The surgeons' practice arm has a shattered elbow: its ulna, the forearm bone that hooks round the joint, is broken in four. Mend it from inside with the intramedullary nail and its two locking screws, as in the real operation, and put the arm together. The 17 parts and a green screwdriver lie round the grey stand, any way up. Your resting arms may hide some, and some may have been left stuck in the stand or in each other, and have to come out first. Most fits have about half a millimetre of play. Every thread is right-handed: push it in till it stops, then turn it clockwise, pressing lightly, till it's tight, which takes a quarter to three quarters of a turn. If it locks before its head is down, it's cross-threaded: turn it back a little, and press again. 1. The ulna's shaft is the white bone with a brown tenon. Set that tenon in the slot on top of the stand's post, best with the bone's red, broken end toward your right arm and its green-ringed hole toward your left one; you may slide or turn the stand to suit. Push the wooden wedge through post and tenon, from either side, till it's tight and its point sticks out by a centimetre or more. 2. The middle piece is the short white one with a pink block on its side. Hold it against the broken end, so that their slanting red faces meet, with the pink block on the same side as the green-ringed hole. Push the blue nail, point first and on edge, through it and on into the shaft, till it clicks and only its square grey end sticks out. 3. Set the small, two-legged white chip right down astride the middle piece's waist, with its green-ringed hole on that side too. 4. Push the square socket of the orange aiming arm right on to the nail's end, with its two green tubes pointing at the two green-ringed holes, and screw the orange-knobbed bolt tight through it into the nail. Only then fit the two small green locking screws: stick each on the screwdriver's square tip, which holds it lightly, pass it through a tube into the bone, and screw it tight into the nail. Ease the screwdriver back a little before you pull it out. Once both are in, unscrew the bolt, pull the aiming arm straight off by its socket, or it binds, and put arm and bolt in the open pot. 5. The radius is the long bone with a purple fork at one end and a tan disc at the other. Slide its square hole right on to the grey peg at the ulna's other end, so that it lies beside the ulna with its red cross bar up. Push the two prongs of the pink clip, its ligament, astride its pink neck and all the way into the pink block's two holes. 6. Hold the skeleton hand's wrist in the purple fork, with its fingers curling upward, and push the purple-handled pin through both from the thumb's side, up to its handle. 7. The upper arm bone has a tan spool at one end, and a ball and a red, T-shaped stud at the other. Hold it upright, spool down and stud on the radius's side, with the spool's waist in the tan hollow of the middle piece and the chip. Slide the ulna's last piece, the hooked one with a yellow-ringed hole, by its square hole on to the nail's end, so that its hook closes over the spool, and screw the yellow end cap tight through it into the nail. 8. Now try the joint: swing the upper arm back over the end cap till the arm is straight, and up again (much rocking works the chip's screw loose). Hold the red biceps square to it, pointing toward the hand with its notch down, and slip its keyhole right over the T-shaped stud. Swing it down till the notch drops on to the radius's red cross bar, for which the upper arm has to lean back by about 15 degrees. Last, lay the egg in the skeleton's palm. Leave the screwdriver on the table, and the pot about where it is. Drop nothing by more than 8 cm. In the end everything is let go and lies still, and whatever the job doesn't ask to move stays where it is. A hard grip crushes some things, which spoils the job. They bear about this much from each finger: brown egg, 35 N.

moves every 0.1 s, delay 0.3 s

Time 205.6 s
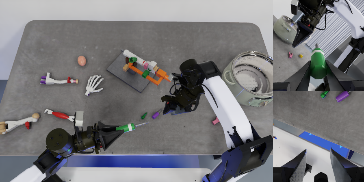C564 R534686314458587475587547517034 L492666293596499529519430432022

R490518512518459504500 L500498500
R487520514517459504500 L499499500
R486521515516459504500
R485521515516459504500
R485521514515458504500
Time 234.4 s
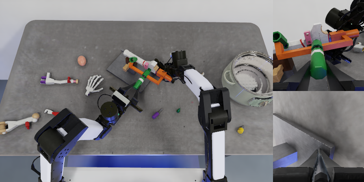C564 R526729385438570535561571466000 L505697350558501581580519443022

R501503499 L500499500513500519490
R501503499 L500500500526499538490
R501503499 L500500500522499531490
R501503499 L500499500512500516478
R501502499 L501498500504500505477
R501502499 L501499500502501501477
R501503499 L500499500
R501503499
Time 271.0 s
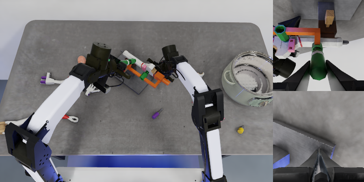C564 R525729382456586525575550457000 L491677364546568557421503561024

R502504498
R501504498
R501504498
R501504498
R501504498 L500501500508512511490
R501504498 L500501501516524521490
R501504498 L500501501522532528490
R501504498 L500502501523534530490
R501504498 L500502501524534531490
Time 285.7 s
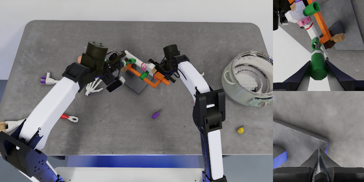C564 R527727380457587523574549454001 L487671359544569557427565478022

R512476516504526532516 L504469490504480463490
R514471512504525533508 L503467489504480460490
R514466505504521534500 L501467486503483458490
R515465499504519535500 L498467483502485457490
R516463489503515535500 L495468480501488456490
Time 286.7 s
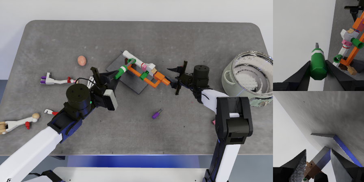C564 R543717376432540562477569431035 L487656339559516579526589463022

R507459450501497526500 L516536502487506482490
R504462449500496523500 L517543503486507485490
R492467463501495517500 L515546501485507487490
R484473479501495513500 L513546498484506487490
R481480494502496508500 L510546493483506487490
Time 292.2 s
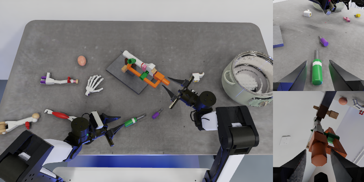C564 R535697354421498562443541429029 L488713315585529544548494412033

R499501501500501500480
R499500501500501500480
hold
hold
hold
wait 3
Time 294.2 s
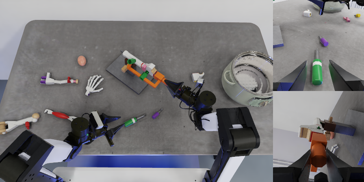C564 R536697355423501564520595523020 L488713315585529544548494412033

R502501498548500460490
R502501499549501460490
R502501499549501461490
R502501499549500461490
R502500499548500460490
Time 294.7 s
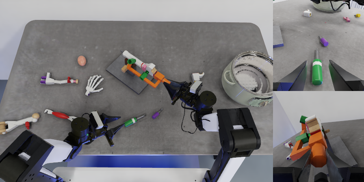C564 R536697355423501564562530573020 L488713315585529544548494412033

R502500498548500460490
R501501498547500460490
R501500498548500461490
R501501498548500461490
R501500498548500461490
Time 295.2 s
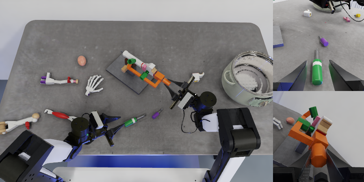C564 R536696355424500565551438559020 L488713315585529544548494412033

R501500498547500461490
R501500497547500461490
R501500497547500461490
R501500497547500461490
R500500497531499475490
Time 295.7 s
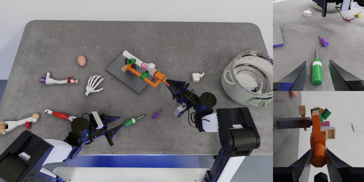C564 R536696354424498565498400494020 L488713315585529544548494412033

R500501498514499488490
R500500498503498497490
R500501498
R500501498
R500500498
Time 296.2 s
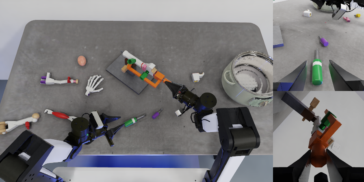C564 R536696354424498565460423450020 L488713315585529544548494412033

hold
R503500498
R505500497500500500490
R503500498
R501500498
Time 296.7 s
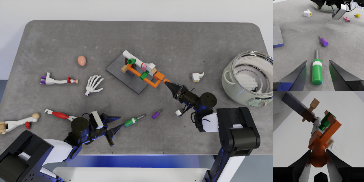C564 R536696354423498564460423450020 L488713315585529544548494412033

hold
hold
R503500497
R506500495
R513500495498501501490
R518500495497501501490
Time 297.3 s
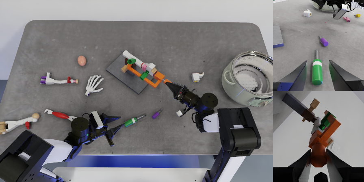C564 R537696353423498564460423450020 L488713315585529544548494412033

R529498505490504506490
R536496516484507510490
R545492526478511515490
R551490531475513518490
R556488529473514521490
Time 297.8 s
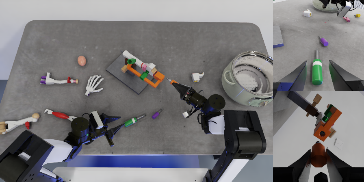C564 R546696353426500567461419457020 L488713315585529544548494412033

R557488526473515523490
R558485520474515525490
R560484517475516526490
R561481512476516527490
R560481507477516528490
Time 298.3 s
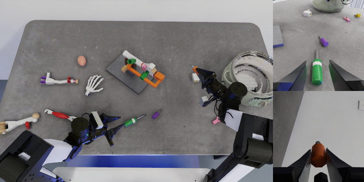C564 R572689366442507581483402496020 L488713315585529544548494412033

R560479501479517529490
R559478497480517530490
R557475492482518530490
R556475488483518531490
R553482491484519526490
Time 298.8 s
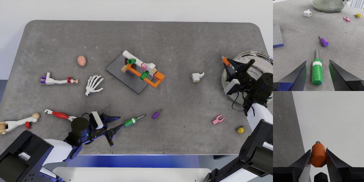C564 R601678370462515591526407526020 L488713315585529544548494412033

R551489496484519522490
R545511509481518510490
R543528520478517501490
R536547523474513492490
R531554520472509488490
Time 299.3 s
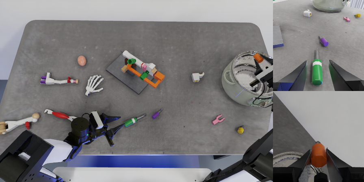C564 R627668368483527595566432531020 L488713315585529544548494412033

R521555514477505488490
R514554509482502490490
R507548508491501494490
R504543509497500497490
R502537510
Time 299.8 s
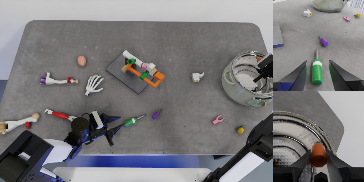C564 R642690377503561580565439544020 L488713315585529544548494412033

R501535510
R501525509
R501518507
R500510505
R500507503
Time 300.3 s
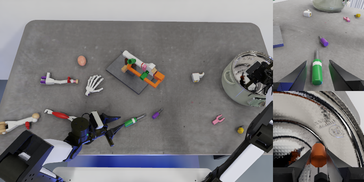C564 R643710380505566575564440548020 L488713315585529544548494412033

R499504502500500500514
R499502502500500500512
R499502502500500500510
R499502501
R500502501
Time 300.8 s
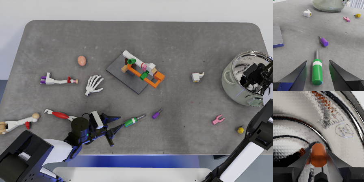C564 R644713381506565576563439548026 L488713315585529544548494412033

hold
R499498499
R499493496
R499481493
R500471491
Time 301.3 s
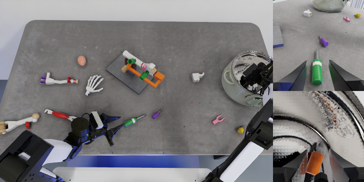C564 R643714381506565576563439548031 L488713315585529544548494412033

R500460491
R499453493
R491455498503500504500
R484460501504501507500
R468473509508504515518
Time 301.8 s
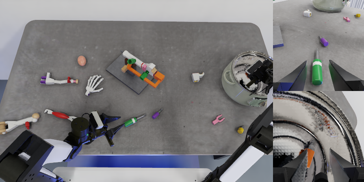C564 R643702378506565576563439547031 L488713315585529544548494412033

R454480517512505521518
R442486519515505527511
R439487517515506530500
R439485511514504531500
R438483507514503532500
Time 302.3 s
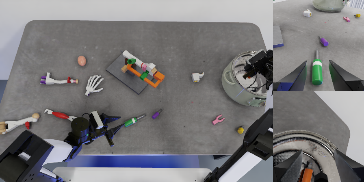C564 R631689382499557582576447537048 L488713315585529544548494412033

R438483499512501533500
R438482495511499534500
R440481488509497534500
R441481484508495534500
R442481478506493533500
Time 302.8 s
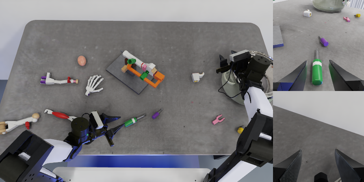C564 R601686384481536591595484526049 L488713315585529544548494412033

R444481473504492533500
R447482468502490532500
R450483465501489532500
R456491467496488531500
R461497469492487531500
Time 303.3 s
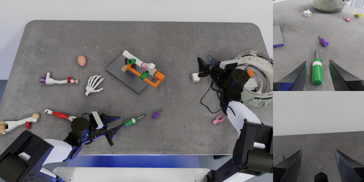C564 R573681375460513591588531535049 L488713315585529544548494412033

R468509475485487531500
R472518480481486531500
R475524482477486530500
R476525481475486529500
R478522481475487526500
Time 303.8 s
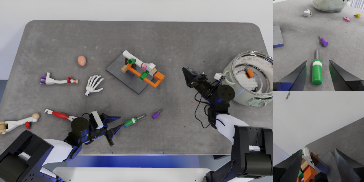C564 R554683361440500580554574540049 L488713315585529544548494412033

R480521480475487524500
R486515484481490518500
R490510487486493513500
R495502493494497506500
R498499497
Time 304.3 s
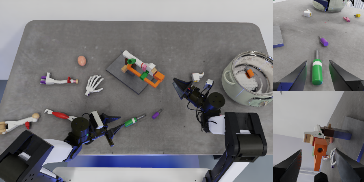C564 R544696353425501566511599511049 L488713315585529544548494412033

R500498499
R500498499
R500497499
R500498499
hold
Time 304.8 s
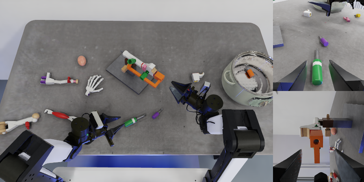C564 R542698351422501563502600501049 L488713315585529544548494412033

hold
hold
hold
R496499503
R492499507
R486499512
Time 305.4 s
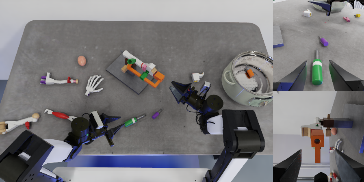C564 R542698351422501563503600502049 L488713315585529544548494412033

R485501515501501500500
R486501514
R492500510
R493499509
R493501509
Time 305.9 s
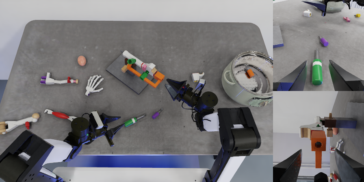C564 R536697354422500562503600503049 L488713315585529544548494412033

R493501508
R495501507
R495500507
R496501506
R496501505
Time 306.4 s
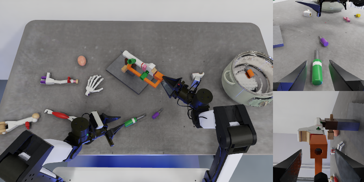C564 R532697357422500562503600504049 L488713315585529544548494412033

R496501506
R498500505500500499460
R500500504500500499460
R501501502500500500464
R501500502500501500475
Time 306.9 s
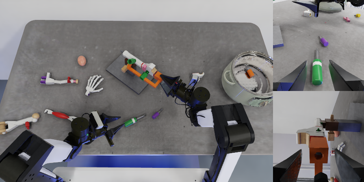C564 R530697359422500562503600504043 L488713315585529544548494412033

R501500502500501500475
R501500502499501500475
hold
hold
hold
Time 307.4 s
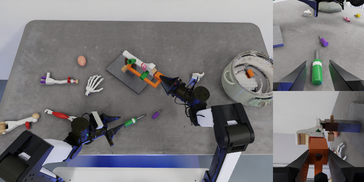C564 R530697359422500562503600504026 L488713315585529544548494412033

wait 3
R502500500
R504500498
R508501495
R512501492
R514500489
R515500489
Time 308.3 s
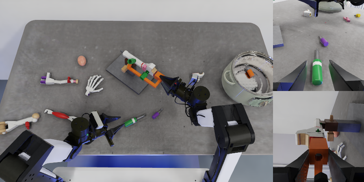C564 R530697359422501562504600503026 L488713315585529544548494412033

R511500491
R508500492
R508500493
R506499492
R504497492
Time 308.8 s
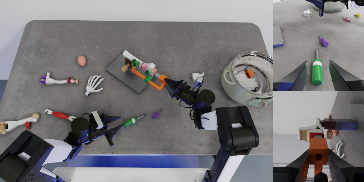C564 R535698356422501563504600503026 L488713315585529544548494412033

R503497492502497500490
R503497492501497500490
R501497493
R499498495
R498499495
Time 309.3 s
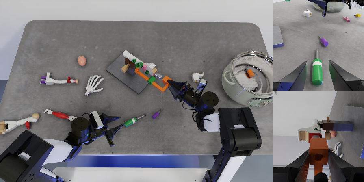C564 R539698354423501564504600502026 L488713315585529544548494412033

R498499495
R498499496
R498499496
R499498497
R499498498
hold
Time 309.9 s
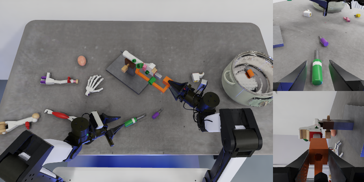C564 R539698354423501563504600502026 L488713315585529544548494412033

hold
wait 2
R500492501 L500502509500499502500
R500483503 L501503518500498504500
R500467504 L501506535501496510510
R500455505 L499509547501495514510
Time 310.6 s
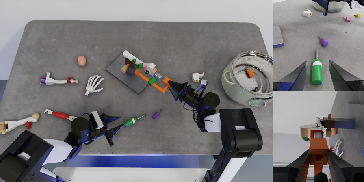C564 R539697353422501562504600503026 L489713316585530544548494413033

R506452506501504498490 L494511557500494518506
R512457508501507496490 L491512558499494521500
R527473517503515491490 L486509558498494523500
R540485526505522487490 L481507556497495524500
R553497530506527482490 L475504551496497525500
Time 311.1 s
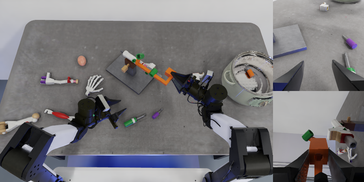C564 R539678354423500564505600506026 L489713337575542551554505416043

R559500530507529479490 L471502546495498526500
R563501526506529476490 L466499538493500527500
R565501522504529474490 L462498532492501527500
R567500515501528472490 L455501525490503528500
R567500510499527472490 L450506520488505529500
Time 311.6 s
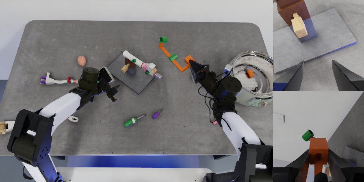C564 R560673364451508587530595508026 L480711364552566555555524420043

R568501503496526471490 L442512512484508530500
R568501498494526471490 L438516506482510531500
R568499491491525470490 L435516496478512530500
R567498486489524471490 L435514488476514528500
R565497480486523471490 L439511479475515524500
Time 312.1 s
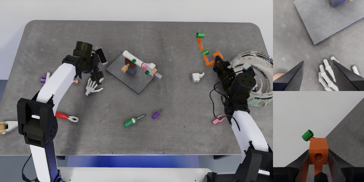C564 R591673368497521598566574486026 L458709378520588542537533413043

R563497475484523472490 L442508474475515521500
R559497470482522474490 L457505475479513514500
R556497468480521475490 L471504478483510509500
R545505474483516480490 L486504486489506504500
R536513480486513485490 L497504492494503502500
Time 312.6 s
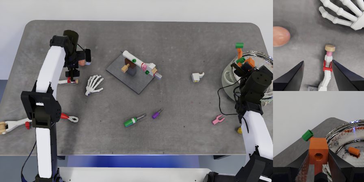C564 R620673360543531585578535448026 L430712376489599512510513401043

R523525492492507492490 L501504495497501500500
R515534499495504496490 L501504497
R509533504 L502503497
R508528505 L502502497
R507518505502501498490 L502502498
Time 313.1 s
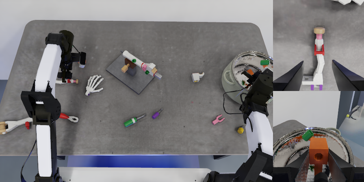C564 R637680350566535567570504429026 L424712372483599503503503400043

R505512504 L502502498
R504505502 L501501499
R503503501
R502501501501500499514
R501500501501500499512
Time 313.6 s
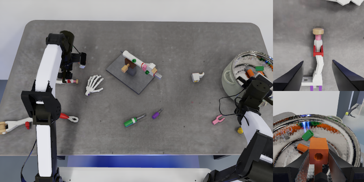C564 R639692352566535566570502429026 L424712372483599502503503400043

R501498501500500499510
hold
R501502499
R501502499
R499500498
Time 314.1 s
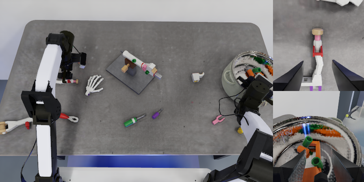C564 R640692353567533567570503429036 L424712372484599502503502400043

R497497497
R495489495
R494483494
R494473494
R495466495
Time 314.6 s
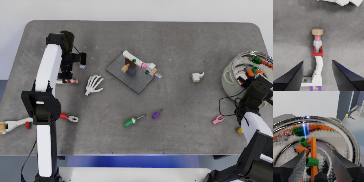C564 R639691352567533567570502429036 L424713372484599502503502400043

R495463495
R496467495
R497476496
R498484497
R498493498
